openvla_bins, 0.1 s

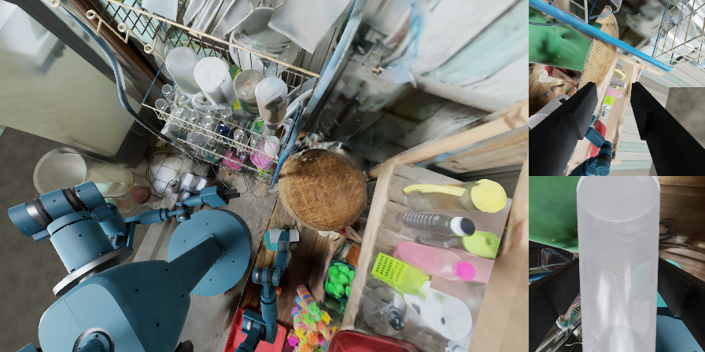R 126 329 982, 27 -24 93, 3 97 24, 64. L -142 87 898, 97 -18 -14, -21 -53 -82, 35. Camera 1256, 0 -15 -99

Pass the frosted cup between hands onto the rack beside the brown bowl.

107 125 124 129 126 110 179 128 128 128 128 128 128 120
